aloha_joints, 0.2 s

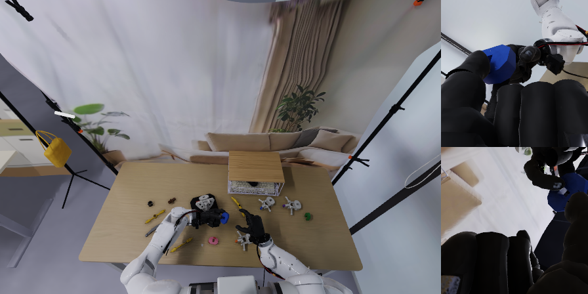R joints -90 -46 40 -96 -40 -16 -66, 373 -77 235, 23 97 10, -78 25 -57, 64, tips -19 -106 213, -4 -185 210, -20 -127 106, -7 -125 94, 13 -116 90. L joints 63 -55 -44 -77 -56 17 -55, 376 9 248, -27 -66 70, 14 -74 -65, 18, tips -12 138 205, 4 160 197, -19 130 105, -5 128 94, 12 123 87. Camera -52 61 1270, 67 -4 -74, -5 -100 1
[1.103, -0.956, -0.760, -1.335, -0.980, 0.303, -0.961, 0.20, -0.012, 0.138, 0.205, 0.004, 0.160, 0.197, -0.019, 0.130, 0.105, -0.005, 0.128, 0.094, 0.012, 0.123, 0.087, -1.565, -0.799, 0.698, -1.676, -0.696, -0.273, -1.161, 0.66, -0.019, -0.106, 0.213, -0.004, -0.185, 0.210, -0.020, -0.127, 0.106, -0.007, -0.125, 0.094, 0.013, -0.116, 0.090]

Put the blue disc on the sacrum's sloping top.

[1.040, -0.885, -0.747, -1.392, -0.895, 0.333, -0.959, 0.00, -0.013, 0.138, 0.205, 0.004, 0.160, 0.197, -0.019, 0.130, 0.105, -0.005, 0.128, 0.094, 0.012, 0.123, 0.087, -1.565, -0.799, 0.698, -1.676, -0.696, -0.273, -1.161, 0.68, -0.019, -0.106, 0.213, -0.003, -0.184, 0.210, -0.020, -0.127, 0.106, -0.007, -0.125, 0.094, 0.013, -0.116, 0.090]
